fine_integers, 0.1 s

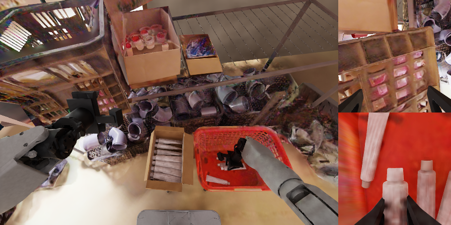R 405 -296 398, -33 23 -91, 94 0 -34, 24. L 456 281 985, 82 -7 -56, -57 -4 -82, 78. Base. Head 0 58. Camera 163 60 1422, 52 0 -85, 0 -100 0
40474,-29594,39807,-19712,-18913,1204,2370,45635,28053,98544,-16664,16544,-9517,7783,0,0,0,0,10199

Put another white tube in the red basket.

40846,-29832,37862,-19766,-18961,1068,1048,45644,28081,98558,-16664,16539,-9517,7787,-16,-5,-6,0,10203
